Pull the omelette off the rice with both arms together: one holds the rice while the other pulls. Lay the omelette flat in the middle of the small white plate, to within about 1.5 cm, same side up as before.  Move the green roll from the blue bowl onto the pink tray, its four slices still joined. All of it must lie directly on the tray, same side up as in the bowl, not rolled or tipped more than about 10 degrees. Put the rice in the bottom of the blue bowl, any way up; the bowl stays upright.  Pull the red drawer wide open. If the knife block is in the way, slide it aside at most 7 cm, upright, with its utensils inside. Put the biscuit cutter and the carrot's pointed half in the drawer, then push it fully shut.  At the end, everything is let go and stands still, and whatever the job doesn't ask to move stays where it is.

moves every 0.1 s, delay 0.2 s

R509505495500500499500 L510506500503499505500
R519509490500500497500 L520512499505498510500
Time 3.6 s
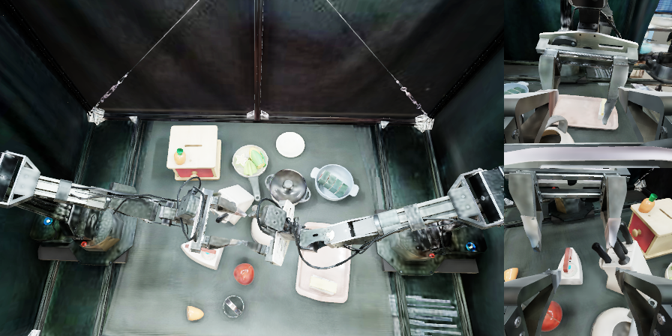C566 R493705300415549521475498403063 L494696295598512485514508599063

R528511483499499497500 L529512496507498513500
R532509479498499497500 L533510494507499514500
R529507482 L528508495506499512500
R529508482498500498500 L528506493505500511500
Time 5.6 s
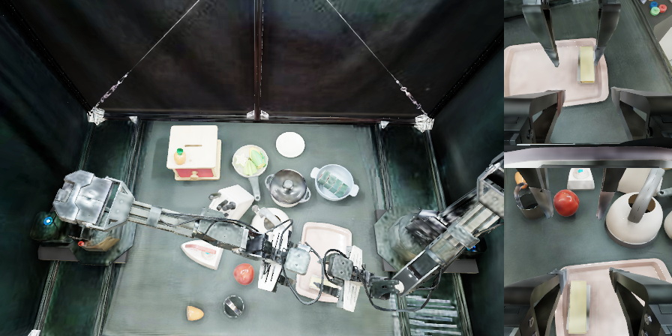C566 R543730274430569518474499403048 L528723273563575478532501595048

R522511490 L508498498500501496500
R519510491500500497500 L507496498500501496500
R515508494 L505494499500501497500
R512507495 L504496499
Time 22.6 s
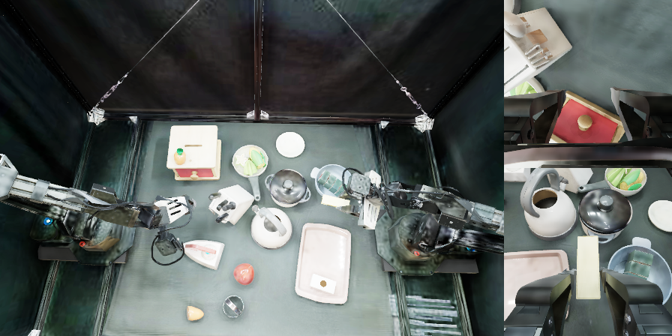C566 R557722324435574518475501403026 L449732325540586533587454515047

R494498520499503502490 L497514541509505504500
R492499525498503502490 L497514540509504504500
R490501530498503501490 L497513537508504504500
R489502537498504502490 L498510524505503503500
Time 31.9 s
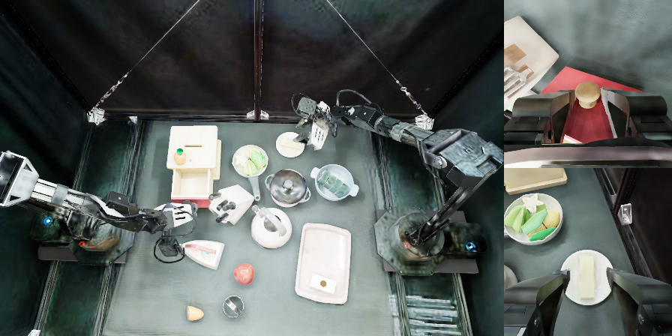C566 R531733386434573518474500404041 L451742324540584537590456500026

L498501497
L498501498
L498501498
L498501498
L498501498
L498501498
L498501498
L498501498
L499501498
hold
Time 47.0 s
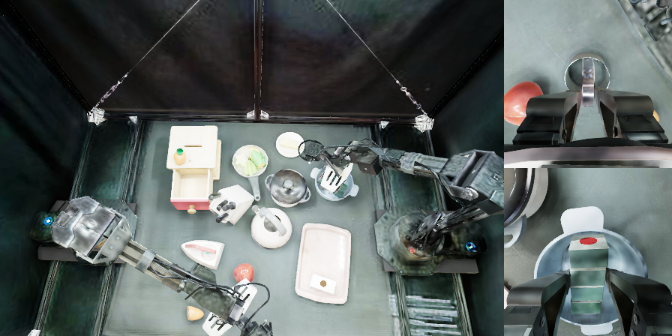C566 R561747347495600501445498416036 L482740254501600500569500573012

R504469496499498498490 L490462511501496499490
R501458497 L482450519502493497490
R499465488500495498490 L476454525502491497490
R497476478500492497490 L475464526503490498490
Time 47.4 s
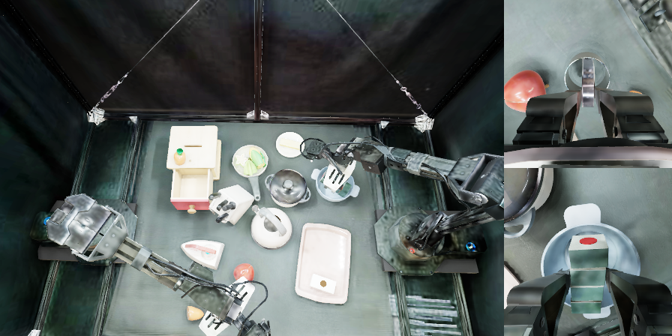C566 R562736345497600499446498416036 L477728258500600501566499576012

R494483471500490497490 L476471527503490498490
R495489478500492497490 L482480520502493499490
R495496476499491497490 L483481522502493499490
R495501472499490497490 L481482526503492500490
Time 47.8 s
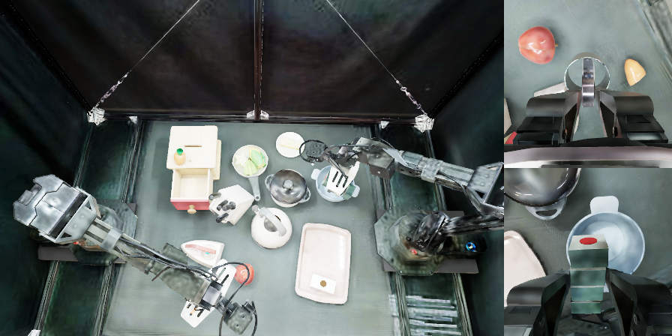C566 R561729337498600499453498412036 L470719264502600503559496581012

R493503464500488497490 L479478530503490499490
R497505471500490496490 L484484523502492499490
R499510471499490495490 L485486525502493499490
R500514469499490495490 L483486530503492500490
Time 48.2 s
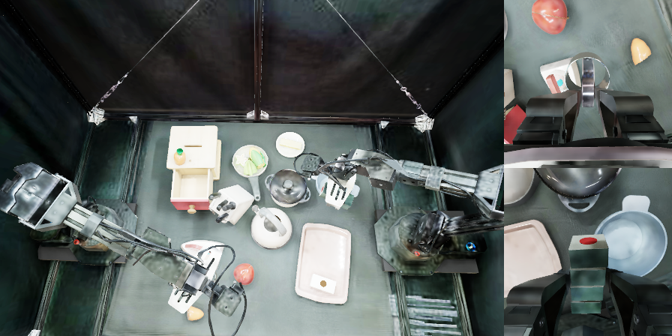C566 R557728327499600499463498407036 L463713272502600506552494585012

R499518463499488495490 L482484535503491499490
R500516471499490495490 L487489528503492500490
R500518473499490495490 L487492529503492500490
R500520471499489494490 L486493533503492500490
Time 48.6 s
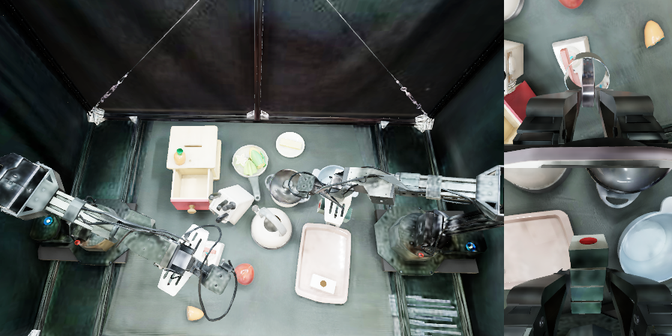C566 R555731317501600498473498404036 L458707282503600508544491589012

R499522465499487494490 L485491538503491499490
R501519472500490495490 L489494530503492500490
R502519474500491494490 L490496530503493501490
R501520472500490494490 L489498535503493501490
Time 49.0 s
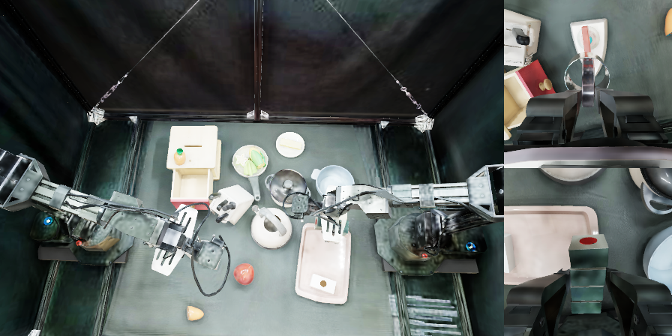C566 R553735306504600497485498401036 L453704294504599511535488593012

R500521467500488494490 L489498542503491500490
R499517475500491495490 L492500533503493501490
R500516483500493496490 L494503532503493501490
R499518489500495497490 L495505536503493501490
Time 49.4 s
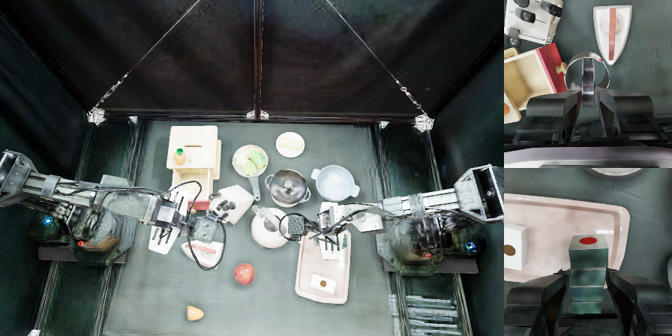C566 R552740297509600497496498400036 L450702305504599514527486595012

R500520489501495497490 L496507543503491500490
R501517492501495498490 L497506533502493500490
R503517495501496498490 L499509533502493501490
R503518499501498498490 L500512536503493501490
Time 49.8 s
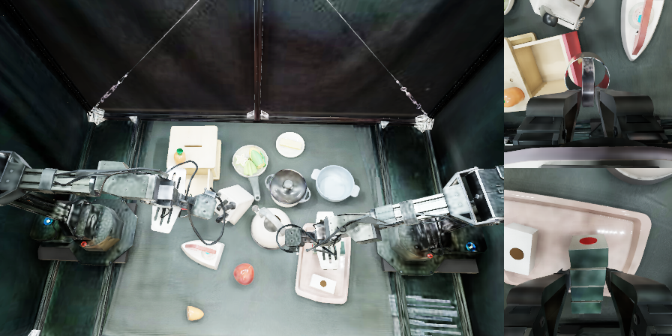C566 R551743293509600497499497400036 L449703316503599516519483597012

R506521500501498496490 L501514542503491501490
R508518500501498496490 L501513532502493502490
R508514501501498496490 L502520529502494502490
R509510501501498496490 L503528529502495502490
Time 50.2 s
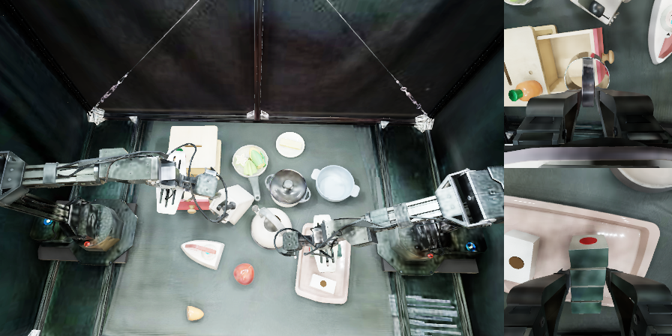C566 R549747293508600497499497400036 L449706329504598519510480598012

R509509501501498497490 L502526525501496502490
R509508501501498497490 L502531517501498502490
R508508500501498497490 L503539510
R508507500501498497490 L503531505
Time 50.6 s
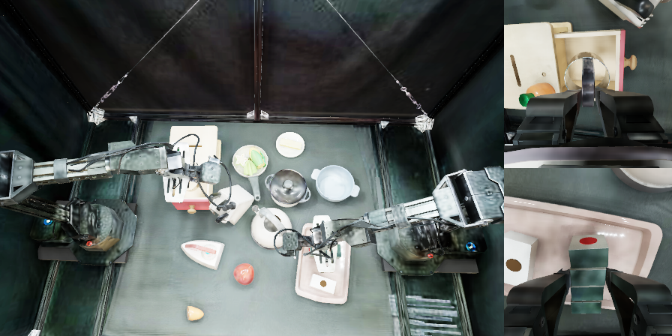C566 R550748293508600497499497400036 L450714336503598521506479598012

R508507501501498496490 L503529508500499503490
R508507500501498496490 L503528511500498503490
R508507500501498497490 L502525510500498503490
R507507500501498497490 L502522509
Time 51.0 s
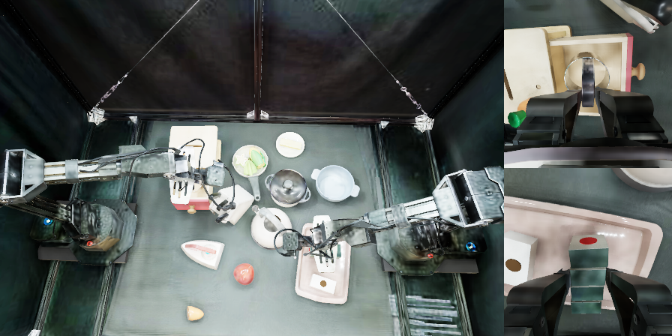C566 R550748293508600497499497400036 L452722338503598521507479597012

R508507500501498497490 L502520510
R508507500501498497490 L502519510
R508507500501498497490 L501518509
R508507500501498497490 L500514506
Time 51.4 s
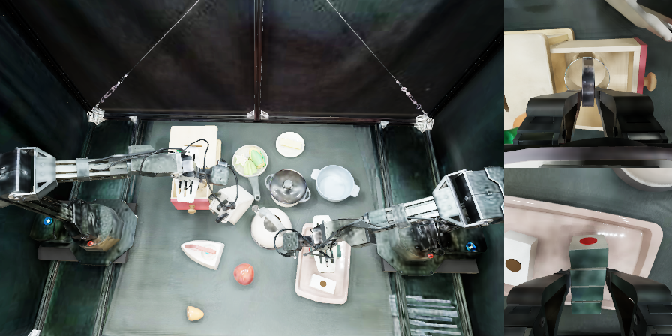C566 R550748293508600497499497400036 L453727340503598521506479598012

R508507500501498497490 L500512506
R507507500501498497490 L501512507
R508507500501498496490 L501513507
R508507500501498497490 L501513507
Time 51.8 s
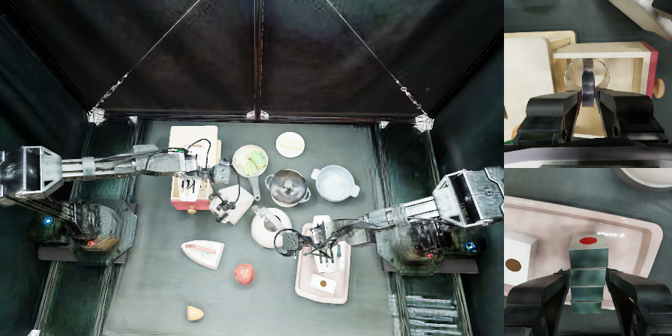C566 R550748293508600497499497400036 L454729341502598521505479598012

R508507500501498497490 L500511506
R508507500501498497490 L500509505
R508507500501498496490 L499507504
R508507500501498497490 L499506503
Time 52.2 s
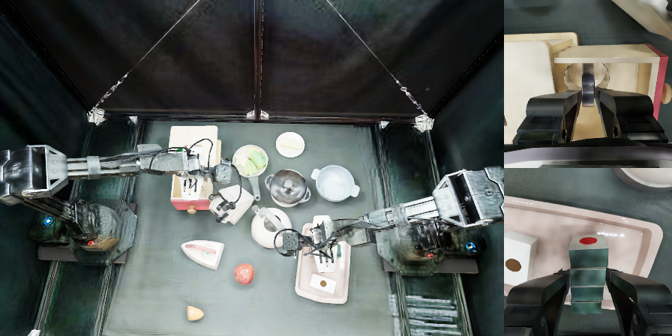C566 R550748293508600497499497400036 L454731343502598521505479598012

R508507500501498497490 L500505502
R508507500501498497490 L499505503
R508507500501498497490 L499504502
R508507500501498497490 L500503502
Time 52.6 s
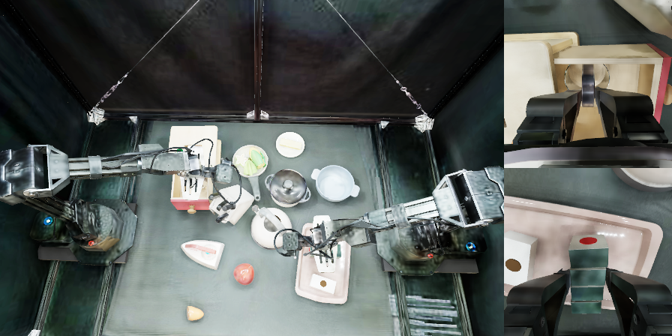C566 R550748293508600497499497400036 L454732343501598521506479598012

R508507500501498497490 L500503502
R508507500501498497490 L500503502
R508507500501498496490 L500503502
R508507500501498496490 L500503502
R507507500501498497490 L500503502
R507506500501498497490 L500503502
R507507500501498497490 L500503501
R507507500501498497490 L500503502
R507507500501498497490 L500502501
R508507500501498497490
R508507500501498497490
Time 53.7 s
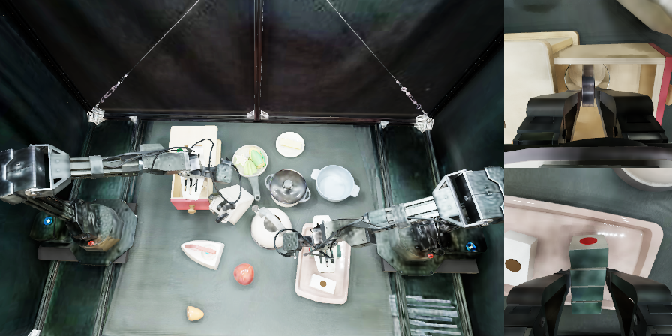C566 R550748293508600497499497400036 L454732343500598521506479598012

R508507500501498497490
R507506500501498497490
R508507500501498496490
R508507500501498497490
R507507500501498497490
R508507500501498497490
R510509500501498497490
R513512501501498496490
R512511500501498497519 L501499500500500499514
R511509500501498497519 L501499500500500499509
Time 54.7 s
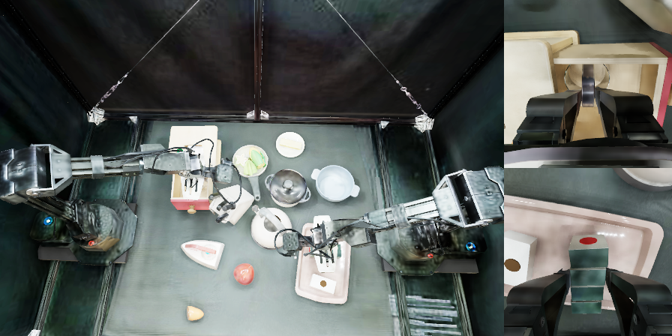C566 R550749293508600497499497400038 L454733343500598521506479598013

R509508500501498497513 L501499500500500500506
R509507500501498497500
R508507500501498497500
R509507500501498496500
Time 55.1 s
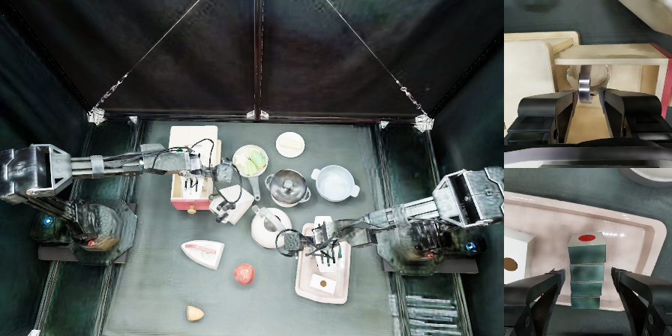C566 R551749293508600497499497400053 L454733344500598521506479598020

R508507500501498497500
R507497501501498497500 L499490497
R505486500501498497500 L499480494
R502476493501501499500 L499470484500501499537
R498471486501503500500 L500464474499501498537
R499480478501506502500 L500473463498502498524
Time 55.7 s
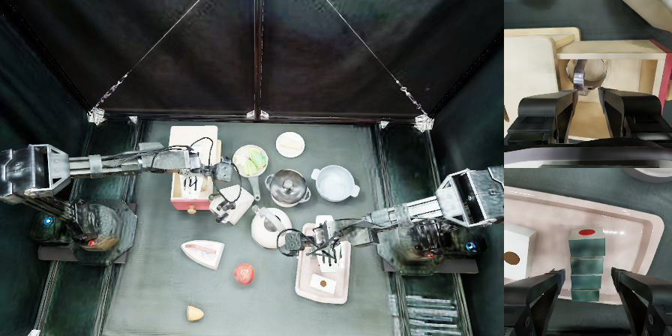C566 R552745293510600498498498400053 L453728343499598521505479598033

R499490474501508503500 L500484458498501498506
R500496472501508504500 L499492455497502499500
R499498481501504503500 L498496468
R499499482501504503500 L496500469
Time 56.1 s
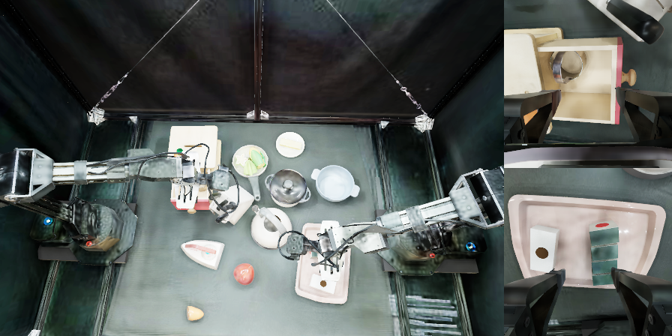C566 R551739285506600497486498401053 L454721330501598519506481598057

R499499480501507503500 L494504465498500501500
R499499475502508504500 L495505456497502500500
R499499482501504503500 L495504468497502500500
R499500486501502502500 L495505469
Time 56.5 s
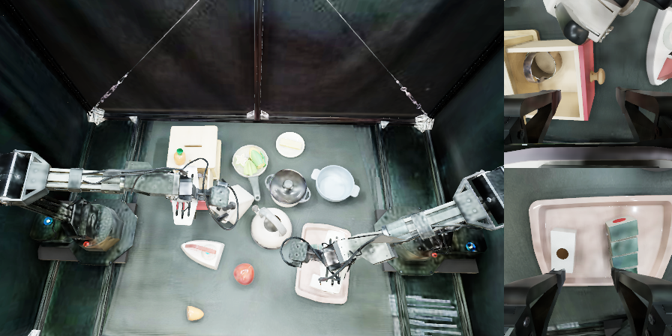C566 R551737277501600497475498403053 L453721316501599516507484598057

R499500488502504502500 L495508466498501501500
R499500485502504502500 L494510457497502501500
R499501489 L494509469497502501500
R500502495 L494512470498501501500
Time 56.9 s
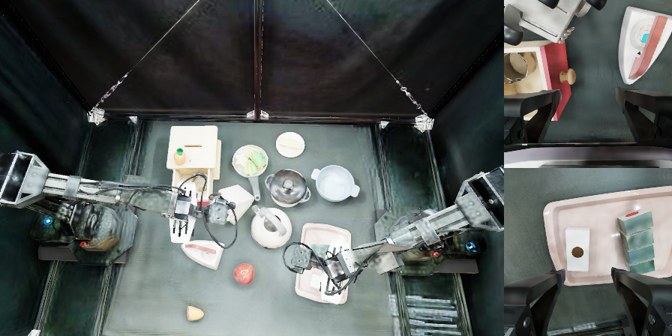C566 R550736272498600498469497405053 L452723305502599513508487599057

R500503499 L494514467498501502500
R500504500 L494516459497502502500
R500504500 L494513470498502502500
R501504500 L494513471498501502500
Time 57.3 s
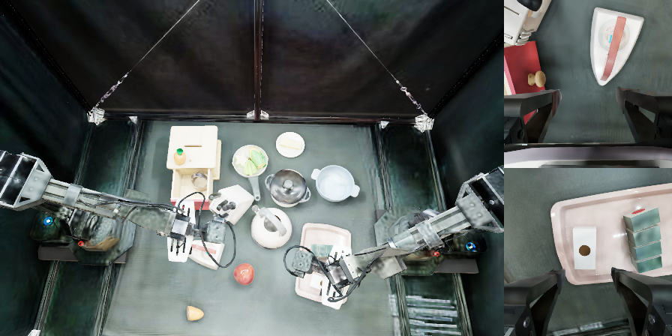C566 R550736271498600498469497405053 L452725295502599510509490599057

R501504500 L494515468498501501500
R501504500 L493517460497502501500
R501504500 L494513471
R501504500 L494513472
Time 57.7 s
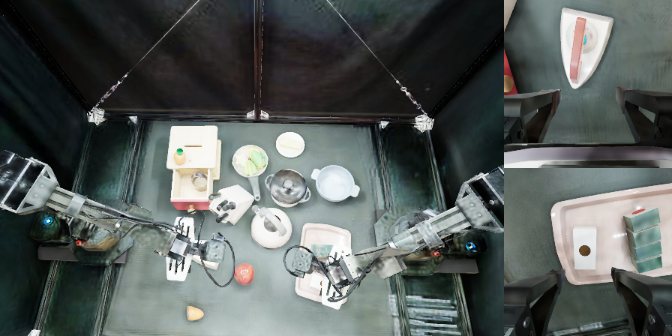C566 R550736271498600498469497405053 L451730283502600506510493599057

R501504500 L494514468498500502500
R501504500 L494515460497502501500
R501504501 L497510470
R501504500 L498509472
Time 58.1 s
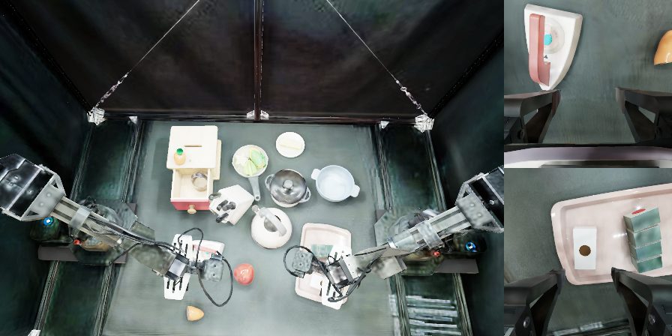C566 R550736271498600498469497405053 L449734272500600504511496599057

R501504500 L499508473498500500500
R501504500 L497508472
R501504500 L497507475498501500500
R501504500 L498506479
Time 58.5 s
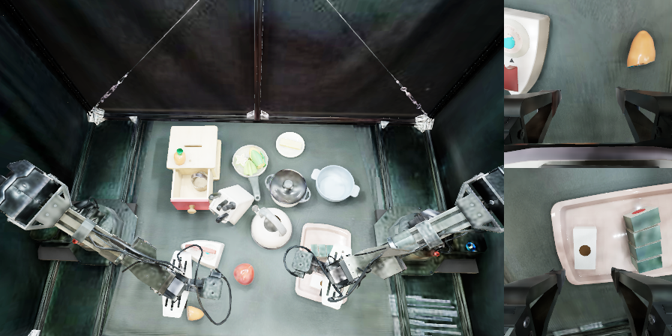C566 R550736271498600498469497405053 L449737264500600503511497599057

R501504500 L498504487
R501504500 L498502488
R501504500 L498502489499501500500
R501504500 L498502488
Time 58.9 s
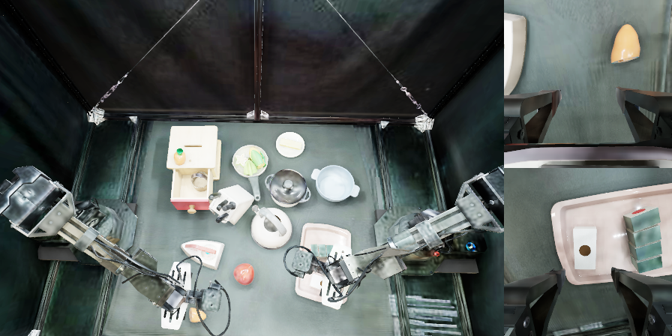C566 R550736271498600498469497405053 L449738260500600502511498599057

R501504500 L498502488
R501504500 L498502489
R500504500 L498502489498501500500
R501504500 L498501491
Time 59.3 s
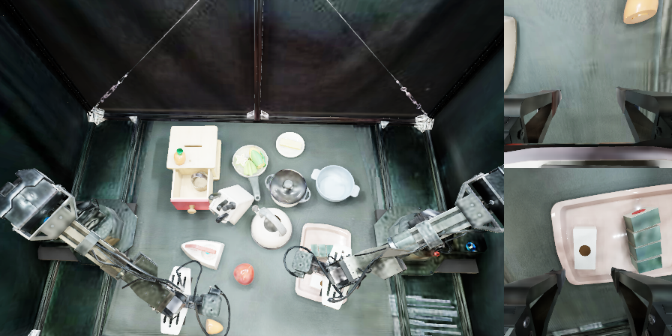C566 R550736271498600498470497405053 L449739256500600501512499599057

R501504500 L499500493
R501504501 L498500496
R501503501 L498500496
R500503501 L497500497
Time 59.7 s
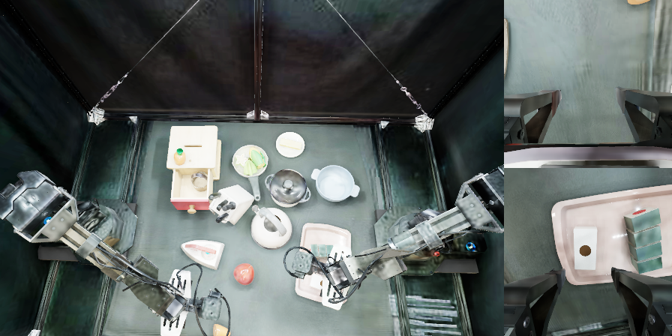C566 R550736271498600498470498405053 L449740255500600500512500599057

R501504501 L498500497
R501503501 L497500497
R500503501 L498499497
R501503501 L497500497
R501503501 L497500497
R501504501 L498500498
R501504501 L498500498
R501503501 L497500497
R501503501 L498500498
R498512500 L506501492499502497500
R496519498 L515502486499503494500
R495524498 L524504478499505490500
R498526499 L529504474498506488500
R500523500 L526503475498506489500
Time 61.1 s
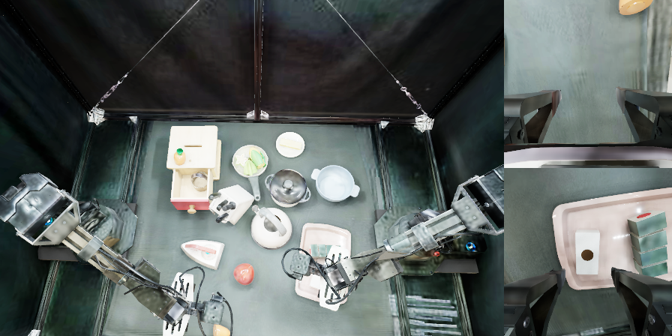C566 R548740270497600498470497405053 L454741251506600499515500599057

R503522502 L528504476498505489500
R506520502 L529504476498505489500
R506518503 L525503478498505490500
R507519503 L520506481498504492500
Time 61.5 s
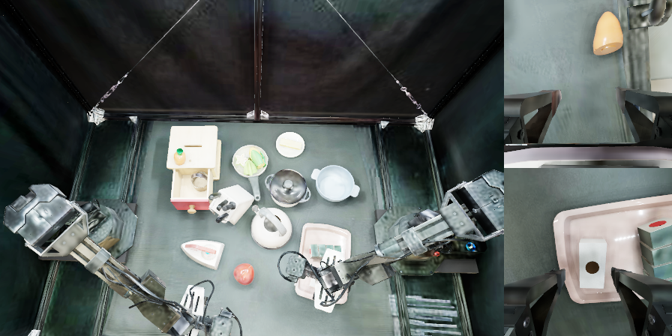C566 R547746269496600498470497405053 L465743243520598496521500598057

R507520504 L516509485499504494500
R507516503 L511506489499503495500
R507511503 L506507493499502497500
R507508504 L505507494
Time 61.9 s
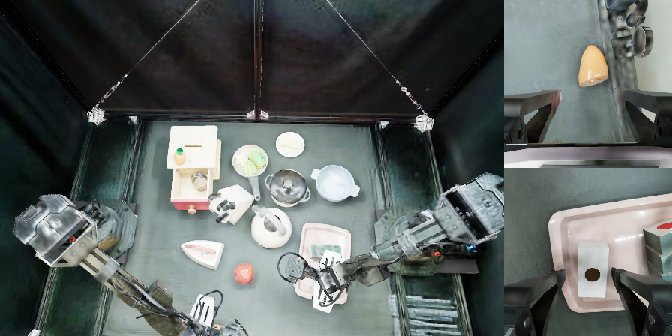C566 R547750269496600498470497405053 L470746239526596494524499597057

R507507504 L504508494
R507507504 L503505496
R507506503 L502503497
R507506503 L502503497
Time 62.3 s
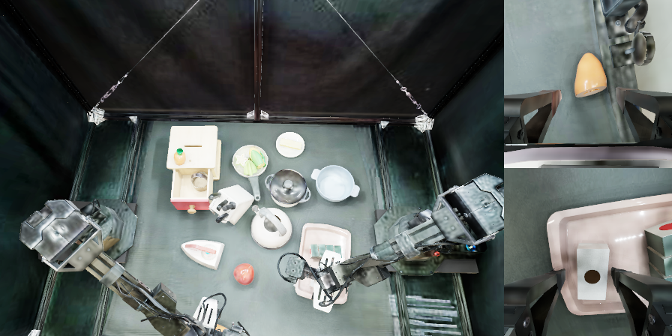C566 R547750269496600498470497405053 L472750238526596494525500597057

R505504502 L503505497
R505504502 L503505497
R504504502 L503503498
R503502501 L502500498
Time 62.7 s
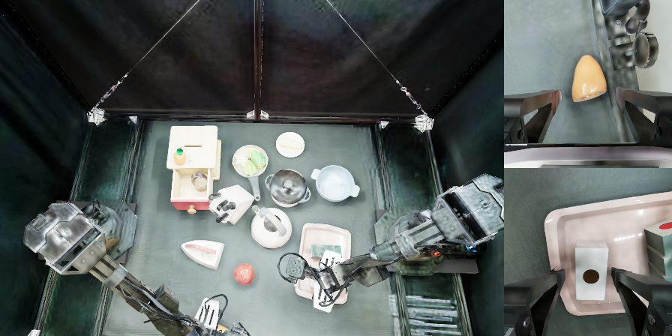C566 R548751270497600498470498405053 L472752238526596494525500597057

R502502501 L502497499
R502502501 L502496499
R502502501 L502496499
R502502501 L501497499
R502502501 L500497499
R502502501 L501497499
L501497499
L501497499
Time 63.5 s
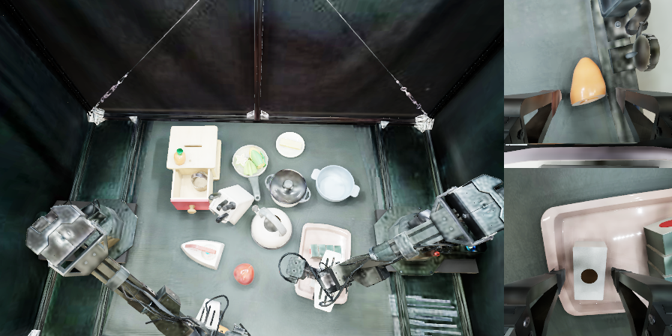C566 R548752270498600499470498405053 L473753237527596493525500597057

L501497499
L501497499
L500497500
L501497499
L500498499
hold
L500497500
R500500501500501500493 L500497500500500500493
R500500501500501500493 L500497499500500500493
R499499500500500501486 L500498499500500500486
R499499500500500501486 L500498500500500500486
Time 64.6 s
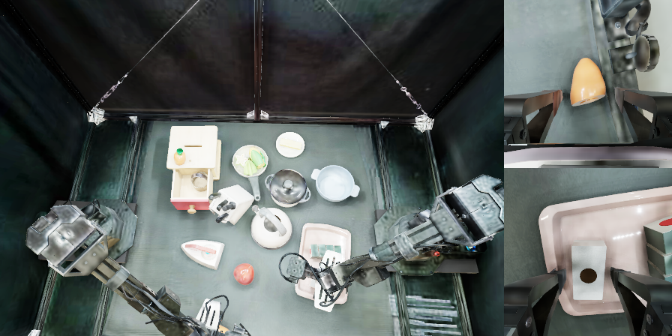C566 R549752270498600499470499405045 L473753237527596494525500597049

R499499500500500501486 L500498500499500500486
R499499499500500500486 L500499500500500500486
R499499500499500500486 L500499500500500500486
R499499500499500500493 L500499500500500500486
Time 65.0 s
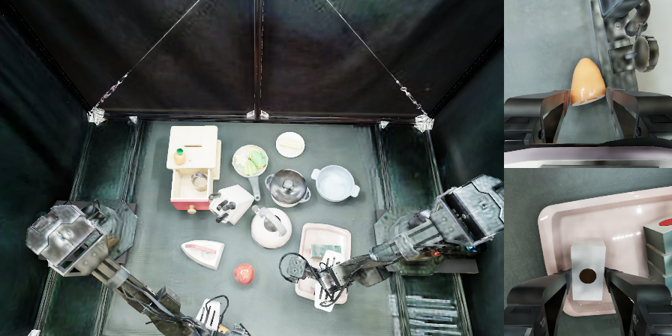C566 R549752270498600499470499405035 L473753237526596493525500597035

R499499500500500500493 L500499500500500499493
R499499500500500500493 L499499500500500500493
R499487501 L499488501500500500493
R499475501 L499476501
